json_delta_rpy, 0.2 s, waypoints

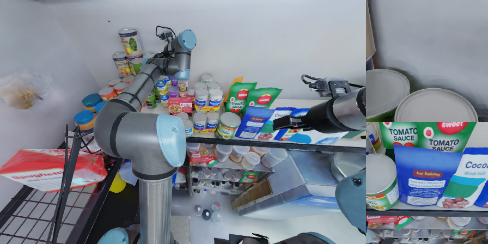R 367 -317 260, 48 -2 -88, 0 -100 2, 88. L 866 219 320, 68 57 -45, 64 -77 0, 82. Camera 76 1 596, 67 10 -74, 9 -99 -5

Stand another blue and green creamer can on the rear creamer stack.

{"left": {"position": {"x": -22.7, "y": -19.0, "z": 6.6}, "rotation": {"roll": 0.0, "pitch": -0.1, "yaw": 0.0}, "grip": 0.94}}
